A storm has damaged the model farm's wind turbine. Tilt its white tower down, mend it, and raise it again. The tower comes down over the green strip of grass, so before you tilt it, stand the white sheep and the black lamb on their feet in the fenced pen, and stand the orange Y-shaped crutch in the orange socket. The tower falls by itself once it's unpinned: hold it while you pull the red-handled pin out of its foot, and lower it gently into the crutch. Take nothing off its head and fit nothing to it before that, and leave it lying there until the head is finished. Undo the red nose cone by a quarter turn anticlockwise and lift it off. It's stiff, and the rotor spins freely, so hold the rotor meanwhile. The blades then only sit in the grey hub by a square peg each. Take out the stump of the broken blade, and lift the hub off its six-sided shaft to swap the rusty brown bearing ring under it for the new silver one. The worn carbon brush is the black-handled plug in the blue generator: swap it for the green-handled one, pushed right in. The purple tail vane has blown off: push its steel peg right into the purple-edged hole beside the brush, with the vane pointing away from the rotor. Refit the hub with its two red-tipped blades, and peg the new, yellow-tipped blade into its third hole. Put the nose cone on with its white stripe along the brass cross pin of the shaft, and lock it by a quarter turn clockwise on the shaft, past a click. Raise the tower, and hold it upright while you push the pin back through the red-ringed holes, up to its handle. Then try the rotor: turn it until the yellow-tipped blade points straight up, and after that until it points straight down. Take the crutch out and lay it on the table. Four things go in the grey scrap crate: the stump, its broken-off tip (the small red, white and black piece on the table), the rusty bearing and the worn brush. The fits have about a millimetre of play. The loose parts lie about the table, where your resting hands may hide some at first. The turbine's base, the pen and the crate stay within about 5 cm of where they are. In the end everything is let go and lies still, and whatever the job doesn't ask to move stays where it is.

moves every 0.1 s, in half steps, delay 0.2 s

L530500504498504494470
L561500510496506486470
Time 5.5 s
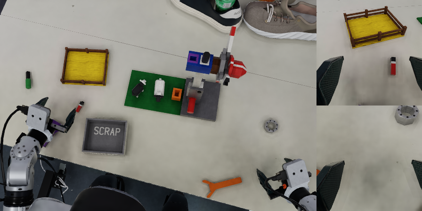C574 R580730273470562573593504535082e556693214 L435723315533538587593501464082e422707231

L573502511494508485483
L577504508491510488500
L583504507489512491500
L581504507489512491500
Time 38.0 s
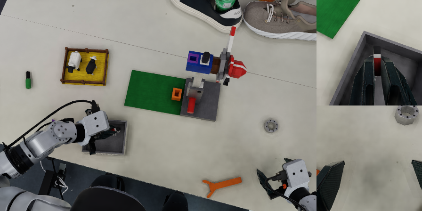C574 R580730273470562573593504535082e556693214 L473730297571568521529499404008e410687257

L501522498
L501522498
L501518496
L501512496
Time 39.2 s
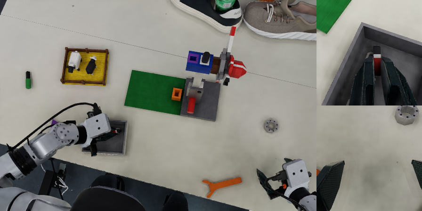C574 R580730273470562573593504535082e556693214 L473735297570568521528499404008e411689256

hold
R488498495496486493462 L500500500500500500519
R479494491494470485462 L500500500500500500519
R470494487490460480476 L493490498500500500514
R469496486488458480495 L489482497
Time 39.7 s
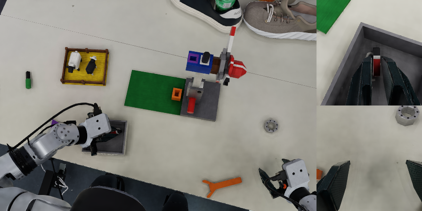C574 R579729273468563571592502539059e557693214 L474735297571568520528499404018e411689256

R467496486488458478500 L478462494
R469496486488458478500 L473446491
R467494486490456478500 L488430501504500491500
R469496486490456480500e512466497 L512418513508500483500
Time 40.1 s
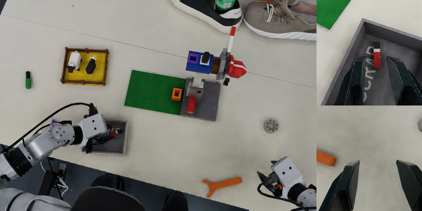C574 R574728271460571558580495560045e558690213 L470732296569570520529500404026e409686255

R472496487491462482500e512464497 L539424523512500476500
R472496489492468488500 L554436525512500474500
R473498493495472491500 L561446525512498474500
R477496492494470487500 L559454513509496473500
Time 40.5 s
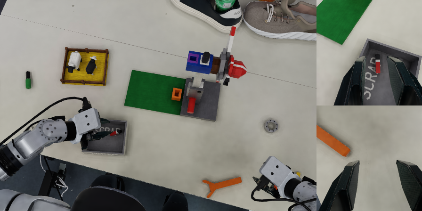C574 R569726268457579543561490579045e560685213 L473720298575561524528503404026e408681255

R477494490491466484500 L563458502509496471500
R483496490494472485500e507468502 L551466499508498475500
R481496491494470485500e509464502 L553466490509498473500
R475494490492466486500 L557464482510496468500
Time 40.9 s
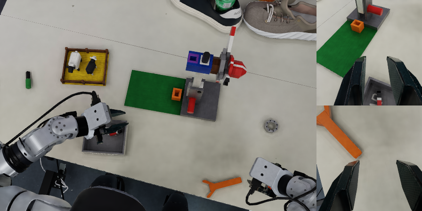C574 R565726267457584532544489589045e561682213 L484711301584545529530505405026e411687258

R466494490491462484500 L562460471512494461500
R470494487491460482500 L556464462512494461500
R473494485490460480500 L547470452512494460500
R478494487490462480500e503466510 L538472450512494461500
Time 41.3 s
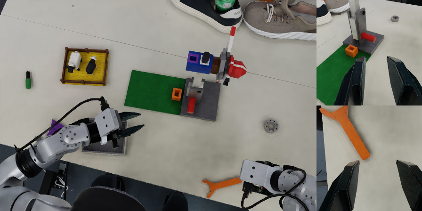C574 R561724265460590519523490597045e562677214 L494705298591526533534503406026e415695257

R485496490494474485500e503466510 L526480460509496473500
R487500491493480489500 L519484462508498477500
R483502492495482495500 L515490463505498480500
R488498495496484493500 L512490461503498481500
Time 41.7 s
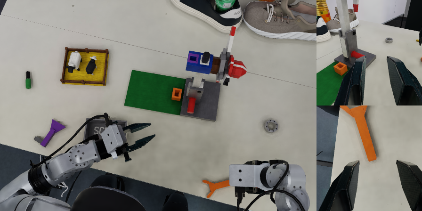C574 R557723263468594507502493600045e562672216 L501701291592505538538501408026e419703249

R495498495495486491500 L512490468504498482500
R497496497498488492500e500480506 L511492470502500485500
R499498498498494494500e500478506 L508494477501500489500
R492500494497490495500 L504498484
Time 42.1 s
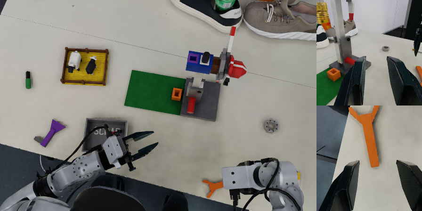C574 R555722262471596501491496600045e562671216 L502700286591495540540499408026e420705244

R484500496497486495500 L504498491e495496503
R488496495495482491500 L504498491e496494507
R492498494495482489500 L504498491
R498500499498488492500 L502498491
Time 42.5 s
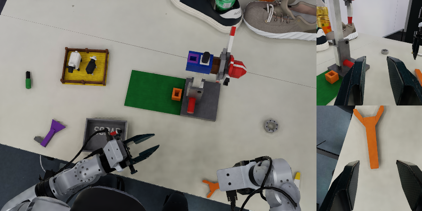C574 R553722261474597498483498598045e562669217 L503700285591492541541500409026e420706242

R500502500499496496500e499492504 L502496493
R504500501e499490504 L501496496
hold
hold
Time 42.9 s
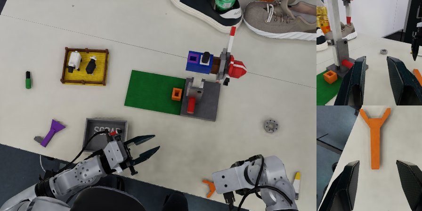C574 R552721261479598494476501597045e562668218 L503700284591492540540498409026e420705243

hold
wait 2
R499524502
R496548501499500498500
R499560498
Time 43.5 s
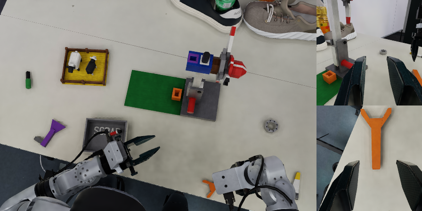C574 R551722261478597494476501597045e562668218 L503699284591492540540498408026e420705243

R503558495498500492500
R503552495498500494500
R503548495
R505532495
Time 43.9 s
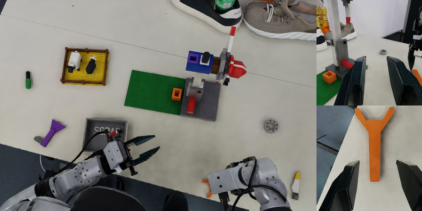C574 R550731261478597494476500597045e563673219 L503699284591492540540498408026e420705243

R505516495
R503506495
R501504498
R501504498
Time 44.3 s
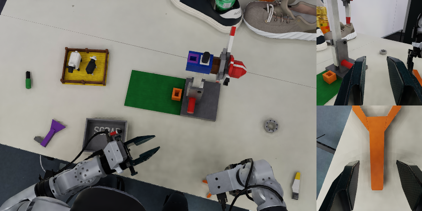C574 R551736261479598494477501597045e562676220 L503699284591492540540498408026e420705243

R501502498498498499462
R501502498499498498462
R500500500500498500476
R500500500500500500492
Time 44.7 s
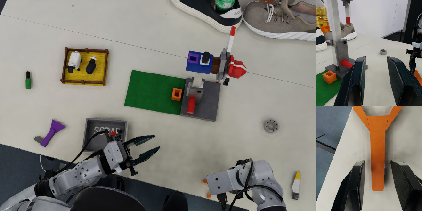C574 R551736261480598494476501597023e562676220 L503699284591492540540498408026e420705243

R500500500500500500492
R500500500500500500492
R500490500
R500480500
R498462501
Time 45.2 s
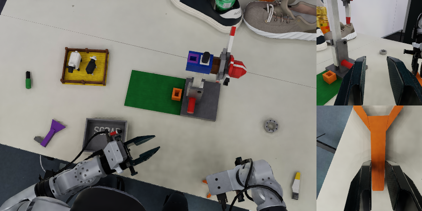C574 R551736260480598494476501597015e562676220 L503699284591492540540498408026e420705243

R495446505e501458498
R495460505e500466500
R492482502
R491500496
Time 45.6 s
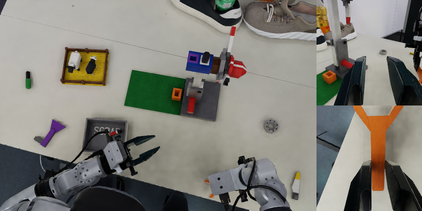C574 R552730261482598494476502597015e563672219 L503699284591492540540498408026e420705243

R494498500
R496498501
hold
hold
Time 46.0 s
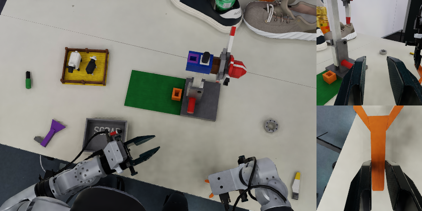C574 R551729260481598493475502597015e563670219 L503699284591492540540498408026e420705243

hold
hold
hold
R491478521509508512490 L517500508
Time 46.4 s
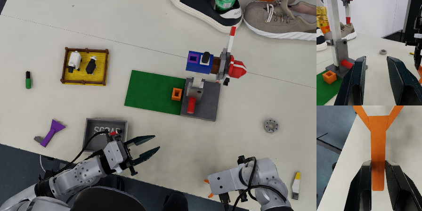C574 R551729260480598493475502597015e563670219 L503699284591492540540498408026e420705243

R480458541516516522490 L533498514
R473442555523522531490 L528504511
R472440557526522534490 L513512503
R473442553526524534490 L502510501
R470446552526522534490 L502506501
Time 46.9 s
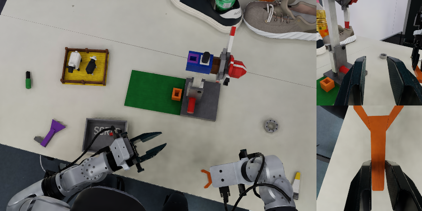C574 R547722266467594504485491598015e563669219 L507698285591490540540498408026e424707246

R470450550524522535490 L501506502
R471452547524524535490 L500506500
R471454545526524534490
R470456541526524534490
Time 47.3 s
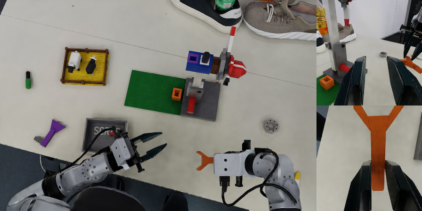C574 R542714275451584522501475597015e562668219 L507699285591491540540498408026e424707246

R467458540526522534490
R465460539526520534490
R464462535528520534490
R463464531528522534490
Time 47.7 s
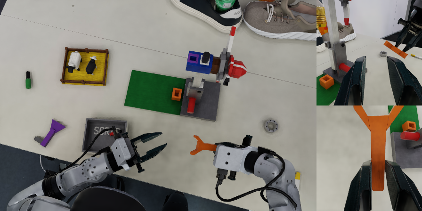C574 R538708281440569541522465591015e562668217 L507699285591492540540498408026e424707246

R464468526528522534490
R464466526528520534490
R463470524528520534490
R462476521528520534490 Le496496509
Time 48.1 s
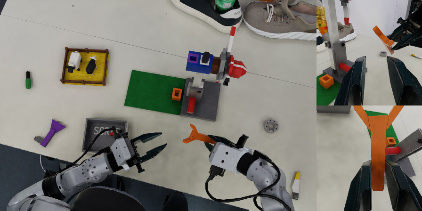C574 R532704286436550559542459581015e562669214 L507699285591492540540498408026e424707246

R463482516528520534490 Le496494509
R462486512527520532490
R460494505525520531490
R459500501525520531490
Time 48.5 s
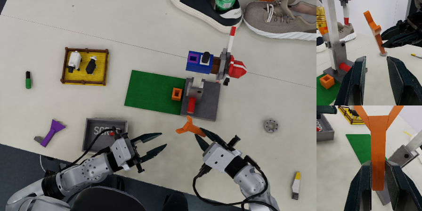C574 R526701290438525574562458566015e561676212 L507699285591492540540499408026e423707247

R460502496524518529490
R464504495521514525490
R467504494517510518490
R471504493514508515490
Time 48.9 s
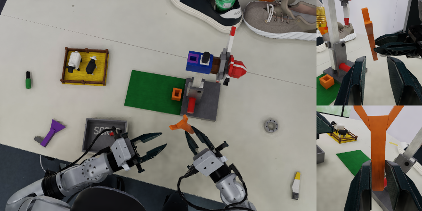C574 R521701291446503584578463551015e558687210 L507699285591492540540498408026e423707247

R477506492509506512490
R477506490509506512490
R477506490509506512490
R477506490510506514490
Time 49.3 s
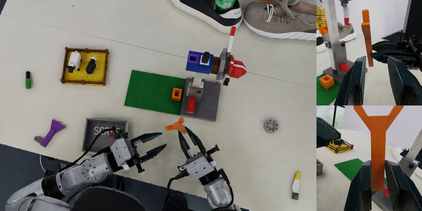C574 R517702291452491587584467543015e554695209 L507699285591492540540498408026e423707247

R481502493508502508490
R486500493505498505490
R488498493
R488496493
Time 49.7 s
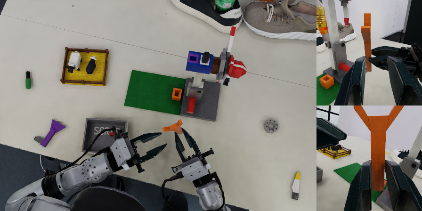C574 R515704291457484589588471538015e551700208 L507699285591492540540498408026e423707247

R486496493
R486496493
R490496494
R495496495
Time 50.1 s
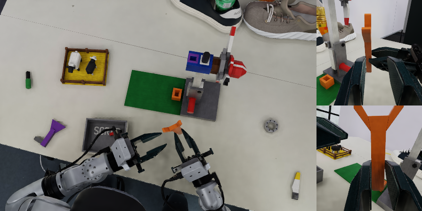C574 R515704291456484588588471538015e550700208 L507699285591492540540498408026e423707247

R498498499
hold
hold
hold
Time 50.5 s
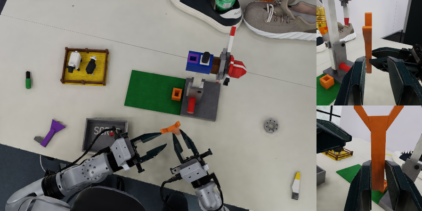C574 R514703290456483588588471539015e550700208 L507699285591492540540498408026e423707248

hold
L514498515499502498500
L524496527
L523500525
L519506518
L520504513
L520502511
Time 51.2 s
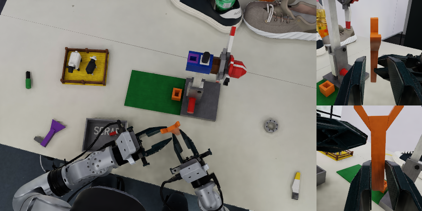C574 R514703290456483588588471539015e550700208 L511698289591490540540498408026e427708251

L515504508
L512504507
L514502507
L514500507
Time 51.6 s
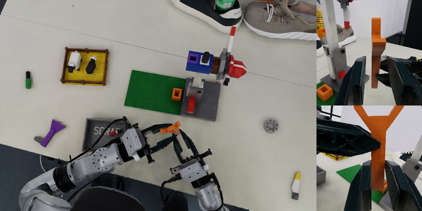C574 R514703290456483588588471539015e550700208 L514698291592491539539498408026e430709254

L515500508
L512500507
L507502504
hold
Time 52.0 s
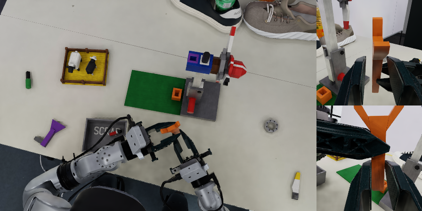C574 R514703290456483588588471539015e550700208 L516698292592491539539498408026e432710255

hold
hold
L502498499500502500475
L500498500500502500475
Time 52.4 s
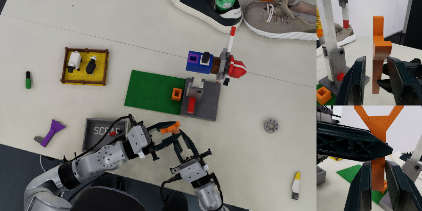C574 R514703290456483588588471539015e550700208 L516699292592491539539498408026e432710255

L501498502500500500488
L501498502500500500491
L501498502500500500491
L500498500500500500491
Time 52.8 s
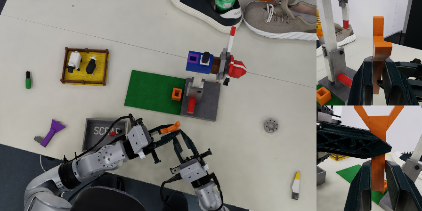C574 R514703290456483588588471539015e550700208 L517699292592492539539498408010e432710256

L498500501
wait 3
R499500498499500498514
R500500500499500498513
R500500500500502500510
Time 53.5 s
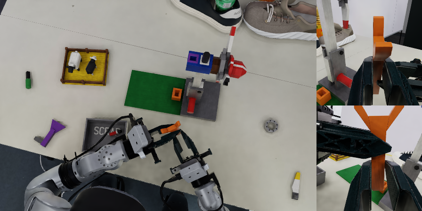C574 R514703290456483588588471539016e550700208 L517698292592492539539498408010e433710256

hold
hold
hold
R505502488
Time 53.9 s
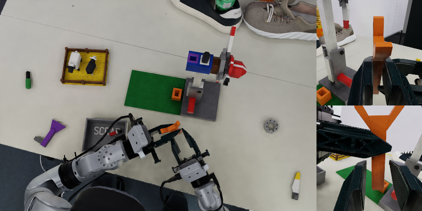C574 R514703290456483588588471538027e550700208 L517698292592492539539498408010e432710256

R511504478
R513502472
R514498475
R513500480
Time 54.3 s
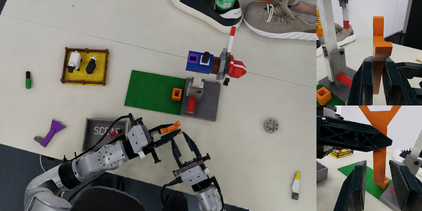C574 R515704288456484588588472538027e550699206 L517698292592492539539498408010e432710256

R512500484
R510502485
R511502487
R511502487
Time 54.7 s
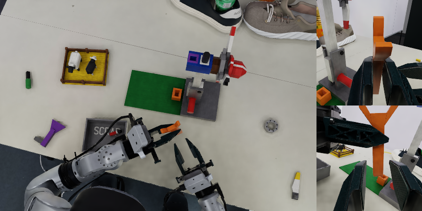C574 R516704284456483588588472538027e550697203 L517698292592491539539498408010e432710256

R511502487
R508502492
R505502497
hold
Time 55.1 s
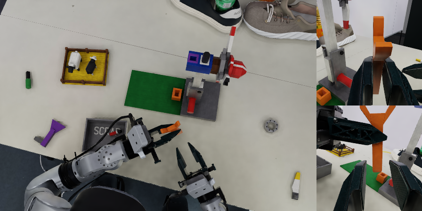C574 R518705281456483588588471538027e550696201 L517698292592492539539498408010e432710256

hold
R502502501
R502502501
hold
L479492522497488503491
L460484544495476505491
L457482547493474506491
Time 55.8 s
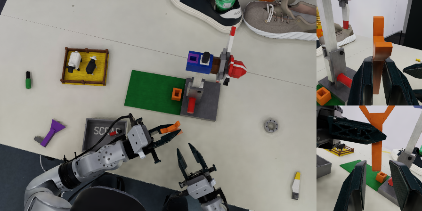C574 R518705281456483588588471538027e550695201 L516698292592492539539497408010e432710256

R528498497486506502500 L456486553491470506491
R556494493472512505500 L452488561490464509491
R577488494463518510500 L456494568491460511491
R580480497464520514500 L462498566491458511491
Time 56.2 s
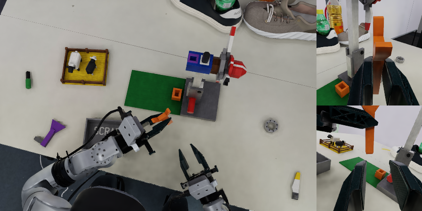C574 R521706280457488590588472538027e552692200 L509695300584496554554495416010e431709257

R581480499466522513500 L476510565489458511491
R581478501468522513500 L484516562489458513491
R581476501470522510500 L495530559489458513491
R583472502472522510500 L503540557487456514491
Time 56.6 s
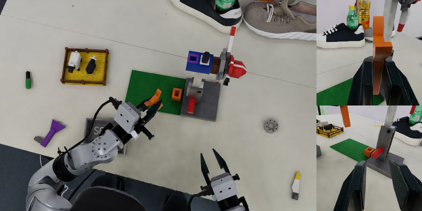C574 R534706278468511594593485534027e557674199 L504695311569504573573494432010e435709260

R584462510475520509500 L517550554490456515491
R588452518479520506500 L524554551490456517491
R554462516488510503500 L530556544492462517491
R527480509494506502500 L530548535495468514491
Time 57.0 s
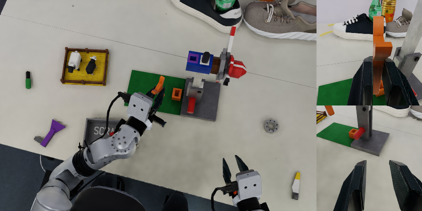C574 R548705275478532592597498523027e557659200 L506701320548514587588494452010e447710263

R514492505 L526540528497474513491
R511496503 L520528521499480511491
R511496501 L519522516500486508491
R511496501 L516516512502488506491
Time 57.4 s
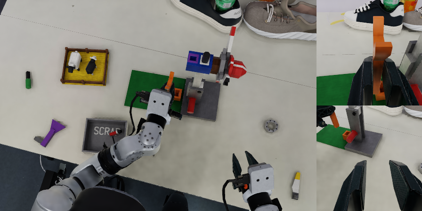C574 R552702277480535591598501522027e555658198 L512709326531521593595498469010e459709263

R509496502 L517512508501492504491
R506500500 L514508507503492503491
R504500501 L514504507503494503491
L515502508503494503491
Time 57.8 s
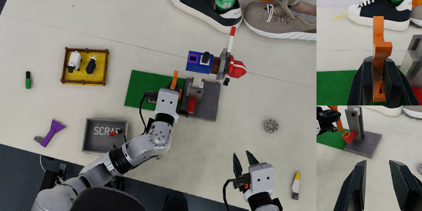C574 R552701277480535592598501521027e555658198 L514713328523523594597499476010e464708263

L514502507503494503491
L510502508503494503491
L507498504
L505492503
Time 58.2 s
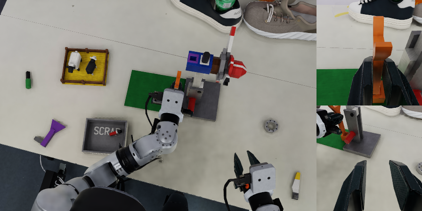C574 R553701277481535592598501520027e555658198 L516715328520524595598500480010e467706263

L504490501
L504488501
L504488501
L504488501
